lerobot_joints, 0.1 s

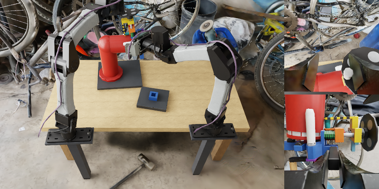R joints 44 94 62 22 2 -88, 401 -1 722, 74 66 -17, 14 10 98, 18. L joints -27 109 112 -21 -15 -11, 520 109 803, 94 -19 -29, -17 -98 10, 61. Camera -578 26 1402, 66 -3 -75, -4 -100 0
{"right_j1.pos": 44.2, "right_j2.pos": 94.2, "right_j3.pos": 61.9, "right_j4.pos": 22.3, "right_j5.pos": 2.5, "right_j6.pos": -88.5, "right_grip.pos": 21, "left_j1.pos": -27.0, "left_j2.pos": 108.6, "left_j3.pos": 112.2, "left_j4.pos": -21.0, "left_j5.pos": -14.7, "left_j6.pos": -10.5, "left_grip.pos": 70}

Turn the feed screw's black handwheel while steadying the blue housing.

{"right_j1.pos": 44.9, "right_j2.pos": 94.2, "right_j3.pos": 58.6, "right_j4.pos": 31.9, "right_j5.pos": 3.7, "right_j6.pos": -89.0, "right_grip.pos": 0, "left_j1.pos": -29.5, "left_j2.pos": 103.4, "left_j3.pos": 108.4, "left_j4.pos": -17.7, "left_j5.pos": -17.5, "left_j6.pos": -7.4, "left_grip.pos": 69}
